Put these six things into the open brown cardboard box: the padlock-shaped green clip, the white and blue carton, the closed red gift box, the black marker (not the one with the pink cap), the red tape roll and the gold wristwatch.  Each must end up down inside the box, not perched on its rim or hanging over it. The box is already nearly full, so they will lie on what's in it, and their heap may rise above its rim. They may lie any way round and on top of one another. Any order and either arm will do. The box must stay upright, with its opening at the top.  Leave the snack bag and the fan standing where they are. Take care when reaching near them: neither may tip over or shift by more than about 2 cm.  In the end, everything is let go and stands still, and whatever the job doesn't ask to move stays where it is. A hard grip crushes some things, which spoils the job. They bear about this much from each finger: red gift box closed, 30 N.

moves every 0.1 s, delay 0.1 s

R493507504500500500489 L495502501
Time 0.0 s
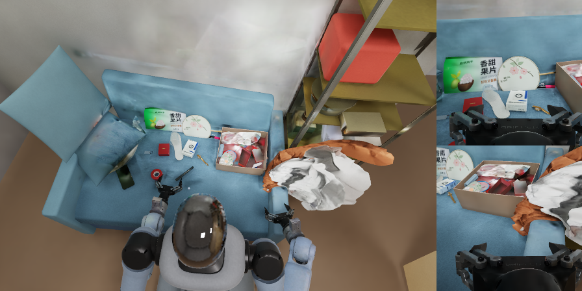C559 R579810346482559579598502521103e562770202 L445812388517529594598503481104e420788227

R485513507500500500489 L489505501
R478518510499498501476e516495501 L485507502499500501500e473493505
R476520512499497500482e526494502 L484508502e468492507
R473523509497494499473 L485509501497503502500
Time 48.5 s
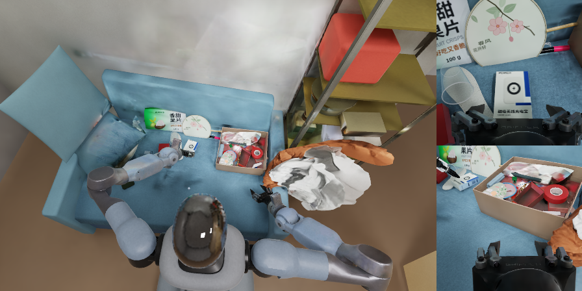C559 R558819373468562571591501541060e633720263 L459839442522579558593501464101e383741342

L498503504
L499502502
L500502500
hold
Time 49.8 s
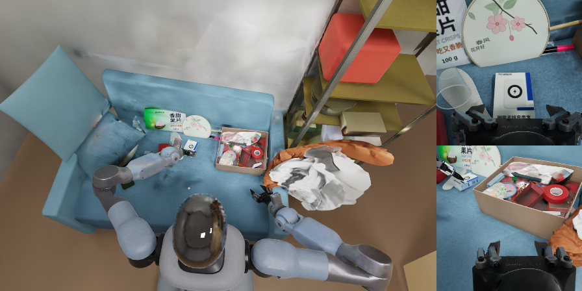C559 R558819373468562571591501541060e633720263 L460844447521578558593501464101e387744345

L502513509
L502511507
L500506504
L500505503
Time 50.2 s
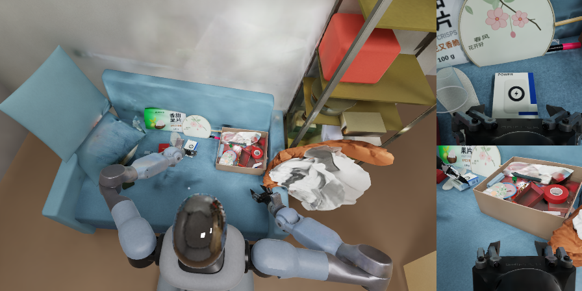C559 R558819373468562571591501541060e633720263 L461849450520578559594502465101e392747347

L501505504
L502506504
L502506504
L501506505
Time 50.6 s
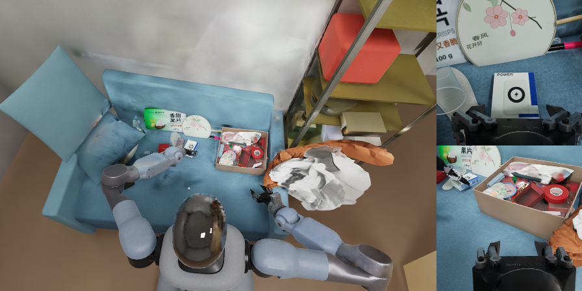C559 R558819373468562571591501541060e633720263 L462851451520578559594502465101e393748348

L500504504
L499502502500499500460
L500501500500499499460
L501501499499500499460
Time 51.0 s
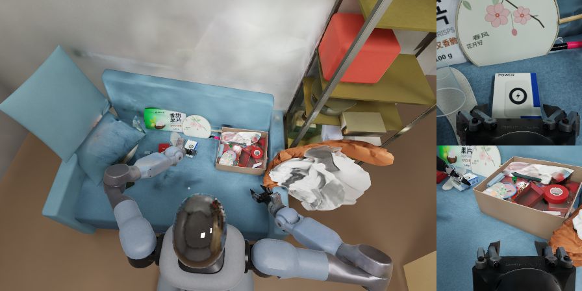C559 R558819373468562571591501541060e633720263 L462853453520578559594502465083e395749349

L501500500499500500460
L500499500500500500460
L500499500500500500460
L501489498
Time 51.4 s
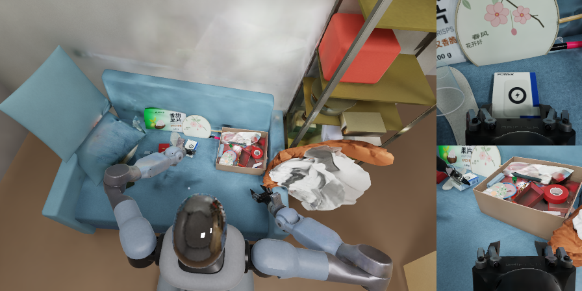C559 R558819373468562571591501541060e633720263 L462853453520578559594502466073e394748349

L501479497
L509463496501499499490
L518454494
L531452490502498499490
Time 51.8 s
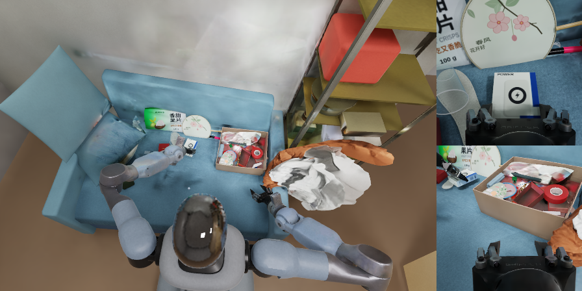C559 R558819373468562571591501541060e633720263 L463845450519579558594502467073e392746348

L536454489502497499490
L539462487502498498490
L537468489502498498490
L534475490501498498490
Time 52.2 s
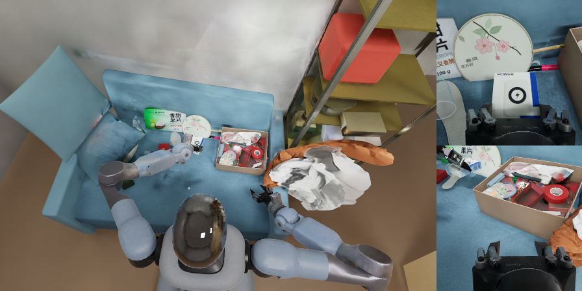C559 R558819373468562571591501541060e633720263 L474830446516578561596502472073e393742350

L533477491501498499490
L532480491502498499490
L533482491502498499490
L533484490501498499490
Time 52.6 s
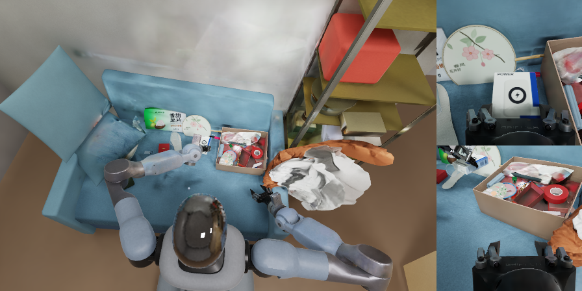C559 R558819373468562571591501541060e633720263 L486823442514577562597502476073e399743353

L534484491501498499490e520510507
L534485491501498498490e522512506
L534490489501498498490
L533493489501498499490
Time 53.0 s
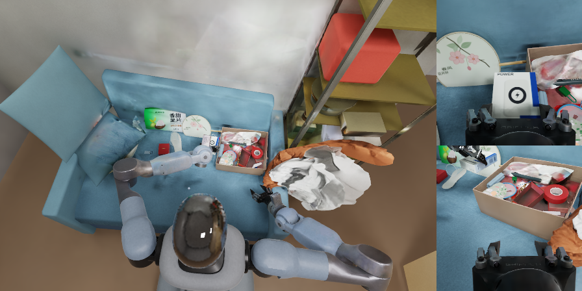C559 R558819373468562571591501541060e633720263 L499818439513576564598501479073e407746357

L534494489501498499490
L533497490501497499490
L532500490500497499490
L530506490500498499490
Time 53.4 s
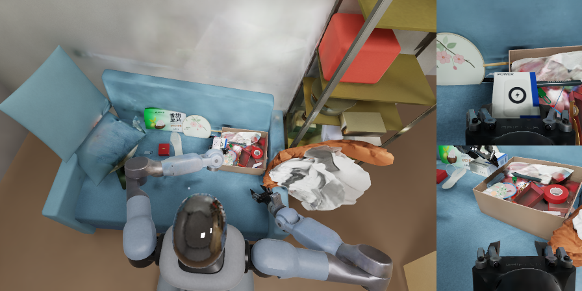C559 R558819373468562571591501541060e633720263 L512816434511575565599501483073e417749360

L525510493501498500490e526514500
L514509496e517510500
L511511496
L508511499500498499490
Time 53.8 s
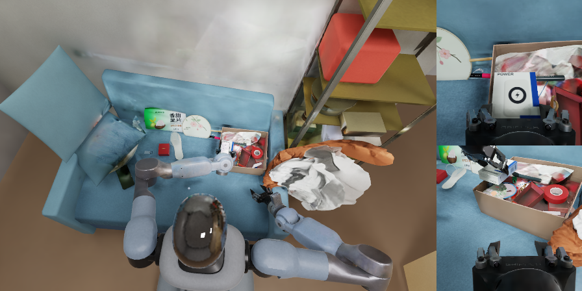C559 R558819373468562571591501541060e633720263 L521819432510575566599501485073e426753360

L509514496
L507512497
L504507499
L502506500
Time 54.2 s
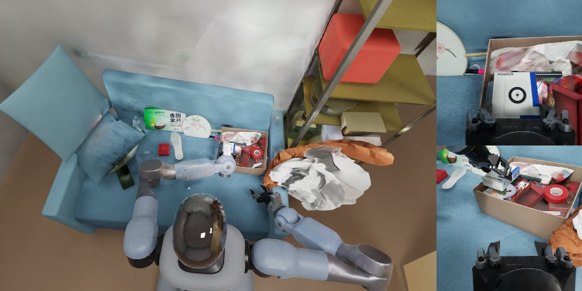C559 R558819373468562571591501541060e633720263 L524824431510575566599500486073e430755360

L501507501
L502508500
L502508500
L501508500
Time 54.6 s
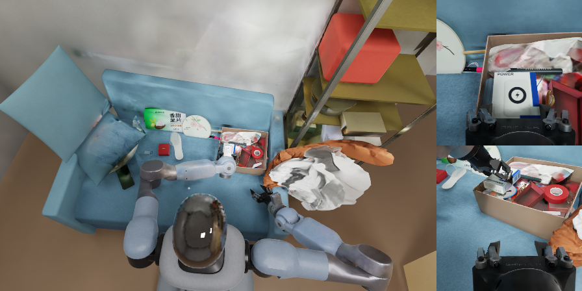C559 R558819373468562571591501541060e633720263 L524826431510575566599500486073e430756360

L501506500
L500503500500500500517e502496502
L501500500500500500517e502495502
L500498502501500501515
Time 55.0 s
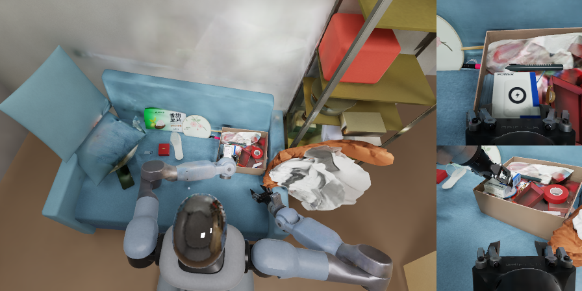C559 R558819373468562571591501541060e633720263 L524829430510575565599500486078e431756360

L501498501501500500505
hold
hold
hold
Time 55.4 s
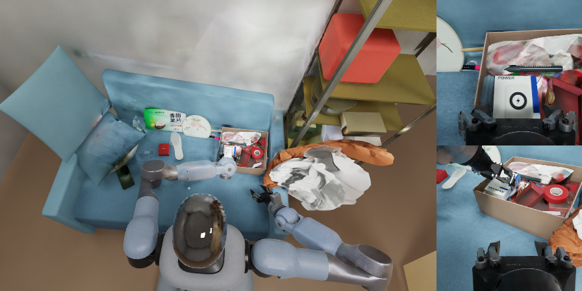C559 R558819373468562571591501541060e633720263 L525828431509575566599500486088e431755360

L498489497
L496478493
L488470491
L480468490
L472474492500499500500
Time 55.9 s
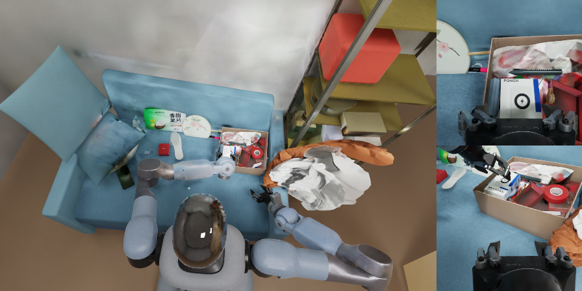C559 R558819373468562571591501541060e633720263 L520821428509575566599500486088e426753360

L472479493
L470486496499499499500
L468490498499498499500
L467494500
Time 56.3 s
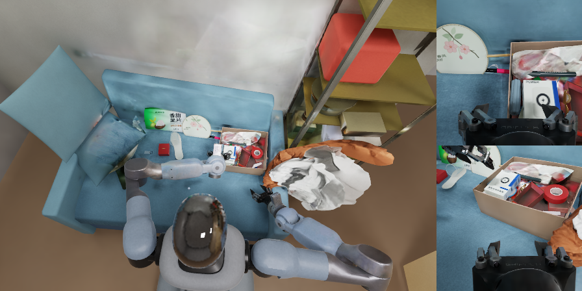C559 R558819373468562571591501541060e633720263 L508814425508575565599500489088e414749358

L467496499500499500500
L466499501499498500500e472490491
L467501501e473490490
L465503503500498500500
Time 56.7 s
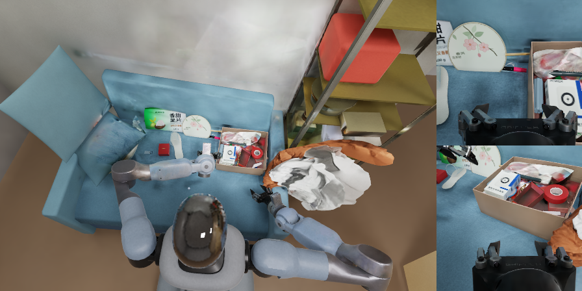C559 R558819373468562571591501541060e633720263 L494813425506576565600499491088e403746354

L465505502
L466507502499498500500
L465509501
L466510502499498500500
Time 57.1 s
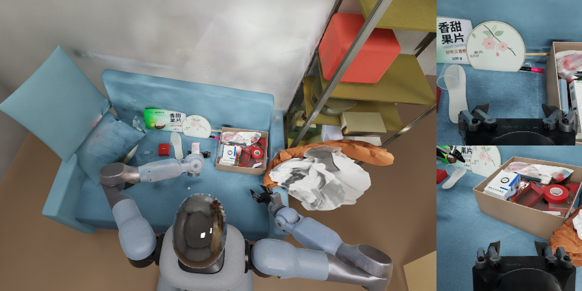C559 R558819373468562571591501541060e633720263 L480814427505576565600499494088e392744349

L465510502
L466511502499498501500
L465511503
L467512503499498500500
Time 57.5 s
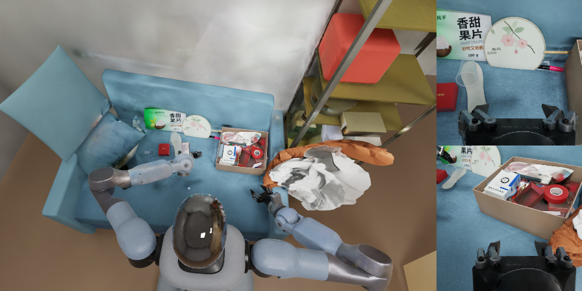C559 R558819373468562571591501541060e633720263 L467818428503576564600499496088e384743342

L464512504e482505481
L465513504498498501500e484506481
L465513505498497500500
L465511507
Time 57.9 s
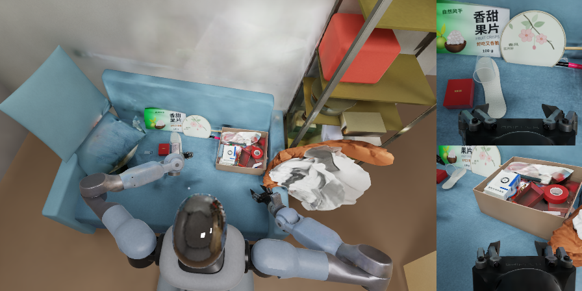C559 R558819373468562571591501541060e633720263 L454822429502577563600499498088e377743335

L464512506500497500500
L464514506499497501500
L466515506
L464516508499498501500
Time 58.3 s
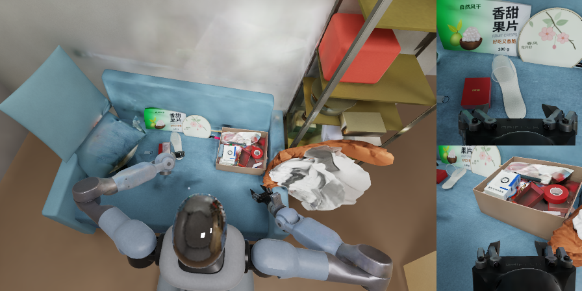C559 R558819373468562571591501541060e633720263 L441826432501578563600498501088e373742330

L464518509499497501500e493506488
L466519508e495507490
L478512505
L482511506
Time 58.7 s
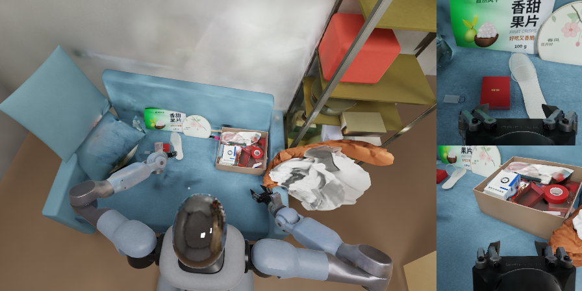C559 R558819373468562571591501541060e633720263 L428832434499578562600499503088e370743326

L486511508
L484513508499498500500
L487512505
L491510504
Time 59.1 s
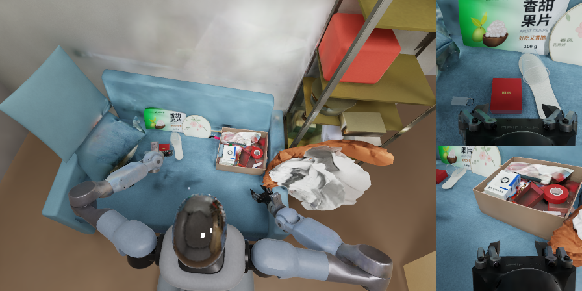C559 R558819373468562571591501541060e633720263 L423835438498578562600499505088e370744326

L494507502
L496507501
L496507502
L495508502
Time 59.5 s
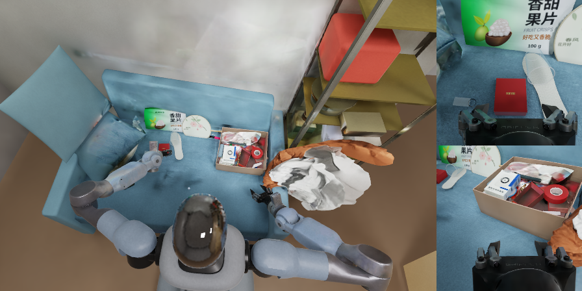C559 R558819373468562571591501541060e633720263 L421837439498578562600498505088e370744326

L495508503
L496509502
L496507501
L498505500
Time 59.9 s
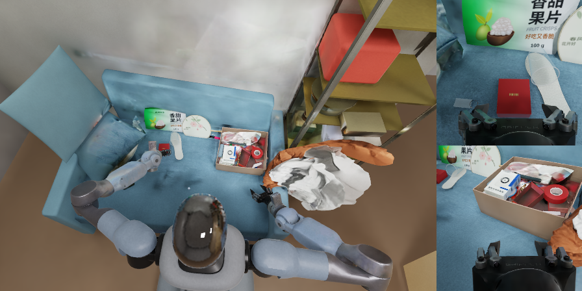C559 R558819373468562571591501541060e633720263 L419839441498578562600499505088e371745326

L500503499
L501502499
L500502499
L500502499
L500502499
hold
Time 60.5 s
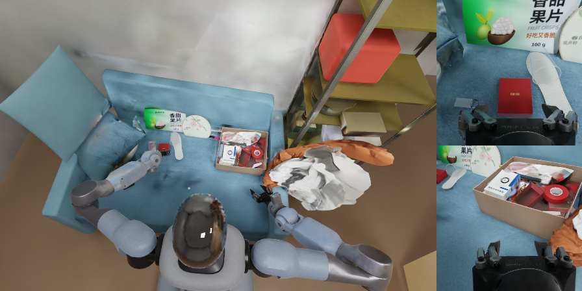C559 R558819373468562571591501541060e633720263 L419840441498578562600499505088e371745327

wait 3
L500510507
L500519513500501500500
L499521514
L496517512
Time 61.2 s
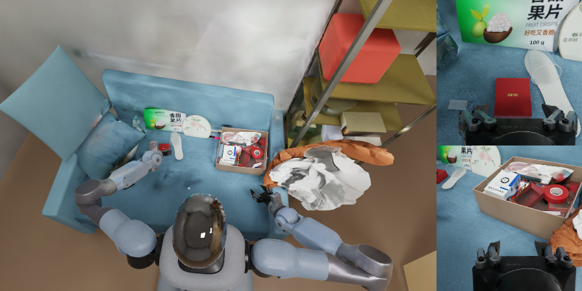C559 R558819373468562571591501541060e633720263 L419844444499579562600499504088e374747329

L498512511
L498510508
L498505505
L498504504
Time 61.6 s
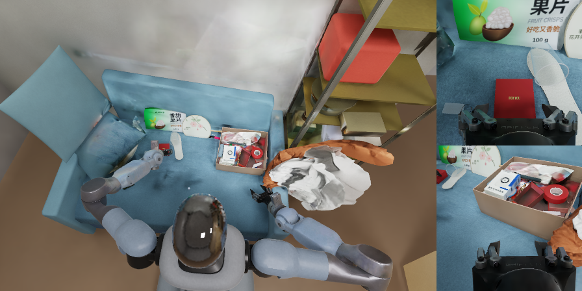C559 R558819373468562571591501541060e633720263 L419849447499579562600499504088e377750332

L499505505
L500506505
L499506505
L499505505
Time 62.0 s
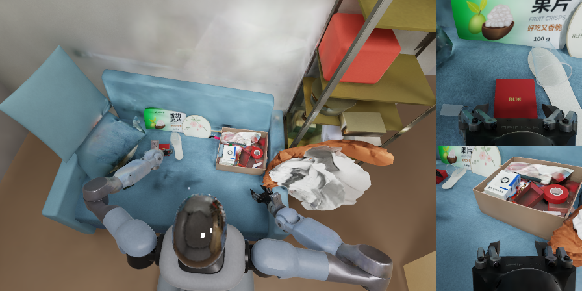C559 R558819373468562571591501541060e633720263 L419851449499579562600499504088e378751333

L499504504
L499502502501500500493
L499500501501500500493
L500500500500500500486
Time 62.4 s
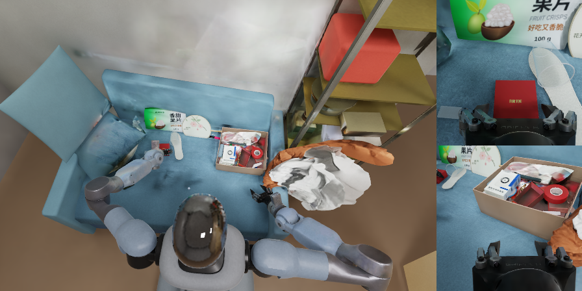C559 R558819373468562571591501541060e633720263 L419853450498578562600499504085e379751334

L500499501500500500486
L500499501500500500486
L500499501500500500488
L500499501500500500492
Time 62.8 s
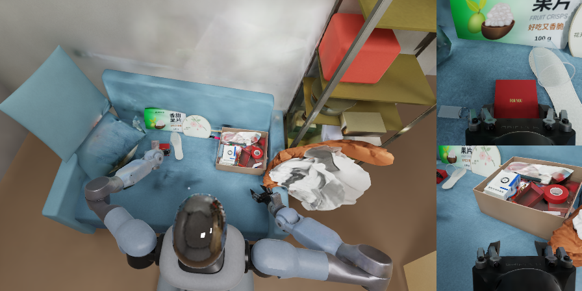C559 R558819373468562571591501541060e633720263 L418853450498578562600499504068e379751334

L500499501500500500494
L500499501500500500495
L503489497500500500493
L506479493
L521468490501503500490
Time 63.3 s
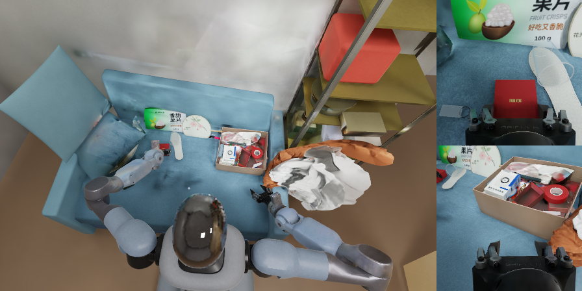C559 R558819373468562571591501541060e633720263 L419851449498579562600500504067e378750333

L534462489501506500490
L544462488501510499490
L544464489501513500490
L538470490501513501490
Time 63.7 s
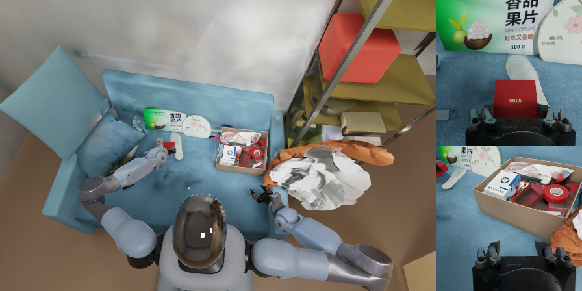C559 R558819373468562571591501541060e633720263 L431838444504579562600500494067e376746332

L535473491502513500490e497495499
L532478491501512500490e498495499
L530479491501511501490
L531478493501511501490
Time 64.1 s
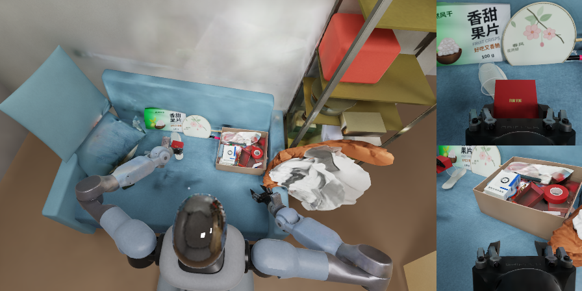C559 R558819373468562571591501541060e633720263 L445829441513578561597501477067e375743332

L533480492501512500490
L533481492501512500490
L532482491501511501490
L533482492501511501490e506484512
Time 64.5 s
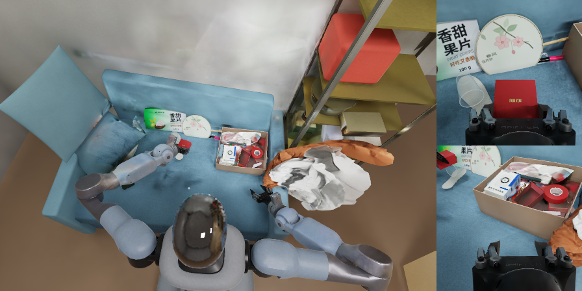C559 R558819373468562571591501541060e633720263 L457822438522578559592502462067e376740334

L534483492501511501490e507481513
L532483493502511501490
L533484492501512501490
L533487492501512501490
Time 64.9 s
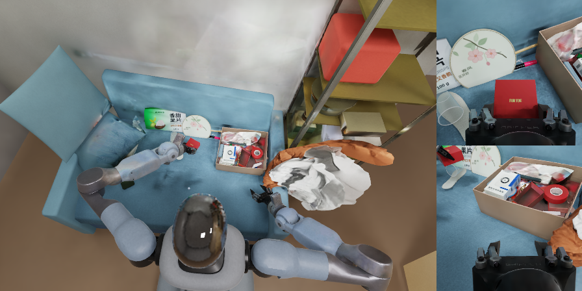C559 R558819373468562571591501541060e633720263 L470815435530578555585504448067e378735339

L534486494501511501490e512481515
L534489493500511501490e514478516
L533488495501511501490
L531490496502511501490
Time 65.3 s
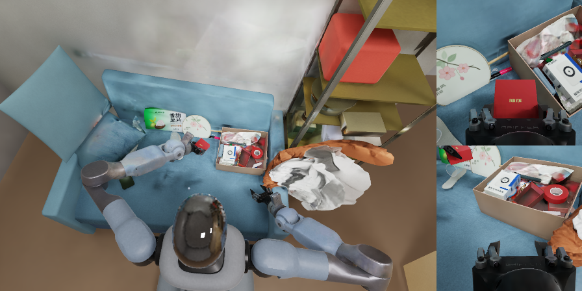C559 R558819373468562571591501541060e633720263 L485811432538578550575505434067e383730345

L533493494501511501490
L534494494501510501490e521480517
L534494495501510501490e523476517
L532495496501511502490
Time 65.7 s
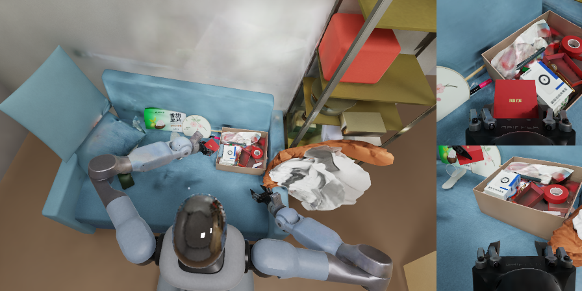C559 R558819373468562571591501541060e633720263 L499808429545578544564506424067e390725351

L532496498501511501490
L533498497501511501490
L533499497501510501490e529482514
L534500496501510501490e531479514
